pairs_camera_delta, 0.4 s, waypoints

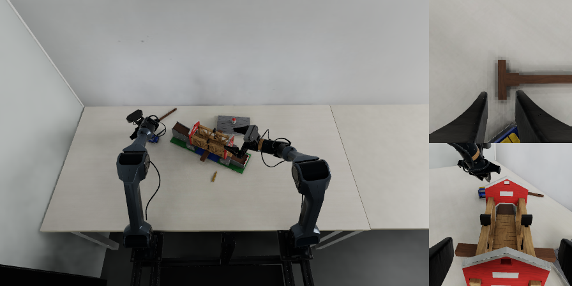R 77 -19 1072, -87 -22 44, 43 -77 48, 99. L -367 -66 1240, -41 5 91, 74 -57 36, 25. Camera 1070, -1 -53 -85

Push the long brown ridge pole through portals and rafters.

R: position x=+0 y=+0 z=+0 grip=+1 | L: position x=-7 y=+11 z=+39 rotation rx=+0.5 ry=+0.4 rz=-0.1 grip=+1
